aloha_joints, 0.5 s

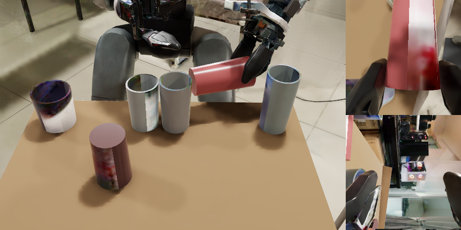R joints -36 -47 97 -20 -24 39 -45, 267 -17 101, 75 66 1, 1 -2 100, 71. L joints -14 58 -42 -9 -3 13 -33, 262 103 0, 38 -57 -73, -92 -18 -34, 55. Camera 806 -57 374, -75 5 -66, 8 100 -1
[-0.240, 1.016, -0.732, -0.152, -0.060, 0.221, -0.576, 0.73, -0.636, -0.813, 1.693, -0.357, -0.420, 0.678, -0.792, 0.95]

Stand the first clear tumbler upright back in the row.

[-0.349, 1.152, -0.804, -0.484, 0.077, 0.471, -0.657, 0.19, -0.600, -0.834, 1.456, -0.484, -0.124, 0.677, -0.729, 0.96]
